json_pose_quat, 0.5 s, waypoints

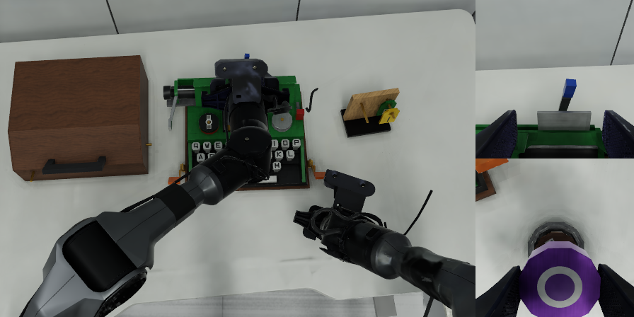R 236 -201 52, 28 -13 -95, -38 -92 1, 54. L 488 -57 160, 87 -2 -49, -2 -100 0, 61. Camera 23 -17 946, 37 -2 -93, -7 -100 0
{"right": {"position": [0.236, -0.201, 0.052], "rotation": [0.036, 0.969, -0.192, 0.150], "gripper": 0.054}, "left": {"position": [0.488, -0.057, 0.160], "rotation": [0.005, 0.862, -0.008, 0.507], "gripper": 0.061}}

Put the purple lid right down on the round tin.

{"right": {"position": [0.243, -0.203, 0.043], "rotation": [0.036, 0.968, -0.198, 0.147], "gripper": 0.043}, "left": {"position": [0.487, -0.059, 0.159], "rotation": [0.006, 0.862, -0.011, 0.508], "gripper": 0.062}}
